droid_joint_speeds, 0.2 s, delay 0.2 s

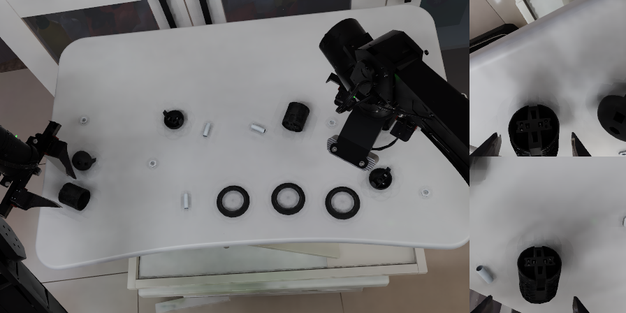R joints 34 124 120 -72 18 -114, 424 -102 62, 27 -19 -94, 56 83 -1, 55. L joints 30 113 98 -81 12 -35, 304 431 36, -12 -32 -94, 93 -37 1, 53. Camera 0 11 849, 40 14 -90, 5 -99 -13

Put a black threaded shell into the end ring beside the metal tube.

[0.00, 0.00, 0.00, 0.00, 0.00, 0.00, 0.37, -0.01, 0.00, -0.13, 0.12, 0.00, 0.00, 0.40]
